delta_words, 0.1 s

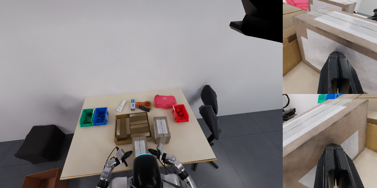R 40 911 307, -87 18 45, 49 28 82, 0. L -94 909 294, 80 19 57, 60 -11 -79, 0. Camera 1015, -2 71 70, 100 2 0

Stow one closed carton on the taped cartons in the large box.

R left 6 up 12 near 6 tipaway 1 ccw 2 tipleft 1 L right 9 up 10 near 4 cw 2 tipright 1
